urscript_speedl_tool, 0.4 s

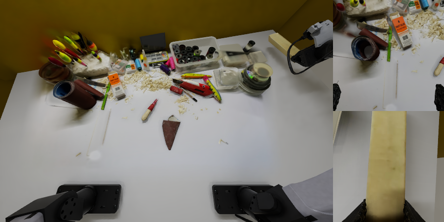R 581 312 366, 23 78 59, 84 -47 29, 32. L -292 78 118, 0 88 48, 100 0 0, 94. Camera 396, 0 94 34, 100 0 0

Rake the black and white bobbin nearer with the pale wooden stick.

speedl(in_tool([-0.052, -0.002, 0.049, 0.21, 0.01, 0.45]), a=5) # right
rq_move(255) # right
speedl(in_tool([0.000, 0.000, 0.000, 0.00, 0.00, 0.00]), a=5) # left
rq_move(0) # left
